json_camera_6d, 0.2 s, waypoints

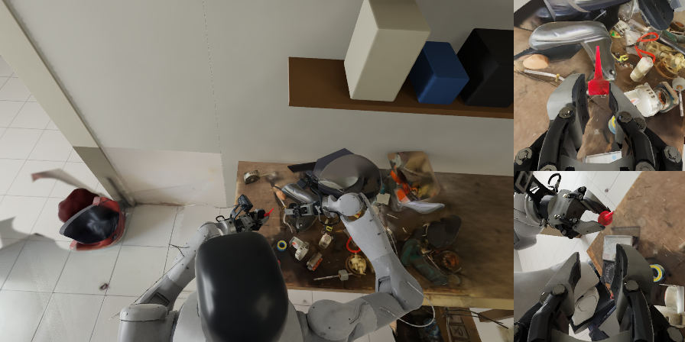R 123 160 1160, -86 17 48, 48 -2 88, 31. L 37 186 1215, 88 -26 40, 48 53 -70, 20. Camera 1294, 3 -56 -83
{"right": {"position": [0.123, 0.160, 1.160], "rotation": [-0.153, -0.986, 0.064, 0.483, -0.018, 0.875], "gripper": 0.031}, "left": {"position": [0.037, 0.186, 1.215], "rotation": [0.027, -0.805, -0.592, 0.477, 0.531, -0.700], "gripper": 0.020}}

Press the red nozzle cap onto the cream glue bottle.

{"right": {"position": [0.117, 0.163, 1.161], "rotation": [-0.157, -0.985, 0.067, 0.481, -0.017, 0.877], "gripper": 0.030}, "left": {"position": [0.040, 0.189, 1.201], "rotation": [-0.013, -0.779, -0.627, 0.416, 0.566, -0.712], "gripper": 0.000}}
